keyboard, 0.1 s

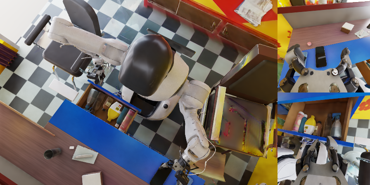R -293 1213 307, -9 58 -81, -94 22 26, 25. L 160 1030 -284, -68 26 -69, -72 -1 70, 120. Camera 2112, 0 98 19, 100 0 0

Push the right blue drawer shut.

R> d2 f10 w5 k1 j2 x14
